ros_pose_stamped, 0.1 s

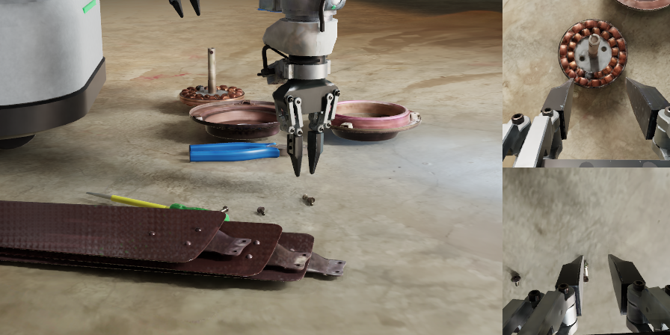R 375 -410 40, 0 0 -100, 89 46 0, 23. L 217 157 196, 30 -30 -90, -70 -71 0, 45. Camera 228 -1454 363, 7 95 -29, 100 -7 0
right_pose: {position: {x: 0.3753, y: -0.4101, z: 0.0404}, orientation: {x: -0.521, y: -0.854, z: -0.001, w: 0.001}}
right_gripper: {position: 0.0232}
left_pose: {position: {x: 0.2168, y: 0.1572, z: 0.1963}, orientation: {x: 0.902, y: -0.372, z: 0.203, w: 0.084}}
left_gripper: {position: 0.0453}

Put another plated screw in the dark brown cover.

right_pose: {position: {x: 0.3742, y: -0.4195, z: 0.0346}, orientation: {x: -0.514, y: -0.858, z: -0.003, w: 0.001}}
right_gripper: {position: 0.0245}
left_pose: {position: {x: 0.2168, y: 0.1570, z: 0.1963}, orientation: {x: 0.903, y: -0.371, z: 0.202, w: 0.083}}
left_gripper: {position: 0.0462}
